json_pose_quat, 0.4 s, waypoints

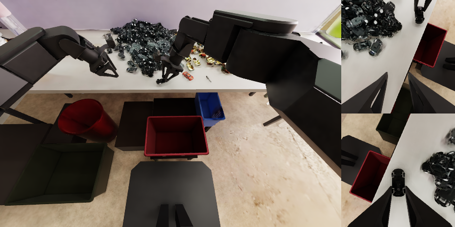R 645 44 29, -21 45 -87, 91 41 -1, 29. L 623 273 81, 20 -44 -88, -91 -42 0, 45. Base. Camera 217 27 424, 49 -2 -87, 0 -100 2
{"right": {"position": [0.645, 0.044, 0.029], "rotation": [0.220, -0.524, -0.811, -0.137], "gripper": 0.029}, "left": {"position": [0.623, 0.273, 0.081], "rotation": [0.134, 0.816, -0.523, 0.209], "gripper": 0.045}, "base": [0.000, 0.000, 0.000]}

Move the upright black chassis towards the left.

{"right": {"position": [0.656, 0.053, 0.051], "rotation": [0.194, -0.620, -0.743, -0.163], "gripper": 0.026}, "left": {"position": [0.626, 0.289, 0.079], "rotation": [0.131, 0.824, -0.511, 0.208]}, "base": [0.000, 0.000, 0.001]}
